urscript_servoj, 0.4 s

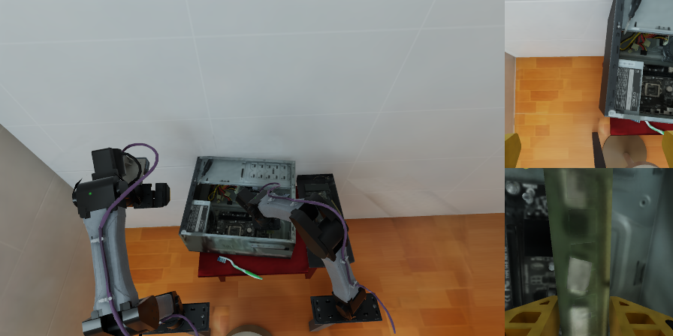R joints 42 122 77 -47 16 46, 304 -55 99, 16 -22 -96, -8 -98 20, 27. L joints 12 76 98 -83 7 11, 274 308 428, 48 -2 -88, -1 -100 2, 93. Camera -118 16 1108, 57 -1 -82, -5 -100 -2
servoj([0.7335, 2.1271, 1.3474, -0.8147, 0.2708, 0.7998]) # right
rq_move(182) # right
servoj([0.2087, 1.3314, 1.7061, -1.4540, 0.1198, 0.1901]) # left
rq_move(0) # left

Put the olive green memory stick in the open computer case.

servoj([0.7368, 2.1312, 1.3551, -0.8213, 0.2884, 0.7996]) # right
rq_move(198) # right
